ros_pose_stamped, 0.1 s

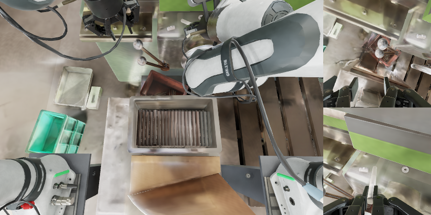R 503 -74 234, 65 26 -72, 39 -92 2, 13. L 409 151 311, 16 -4 -99, 35 -93 10, 50. Camera 62 23 723, 29 2 -96, 1 -100 -2
right_pose: {position: {x: 0.5028, y: -0.0740, z: 0.2335}, orientation: {x: -0.908, y: -0.186, z: -0.369, w: 0.066}}
right_gripper: {position: 0.0126}
left_pose: {position: {x: 0.4094, y: 0.1511, z: 0.3115}, orientation: {x: 0.980, y: 0.180, z: 0.076, w: 0.035}}
left_gripper: {position: 0.0496}

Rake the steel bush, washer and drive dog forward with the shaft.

right_pose: {position: {x: 0.4754, y: -0.1152, z: 0.2567}, orientation: {x: -0.904, y: -0.239, z: -0.345, w: 0.083}}
right_gripper: {position: 0.0003}
left_pose: {position: {x: 0.4096, y: 0.1509, z: 0.3114}, orientation: {x: 0.980, y: 0.180, z: 0.076, w: 0.036}}
left_gripper: {position: 0.0491}
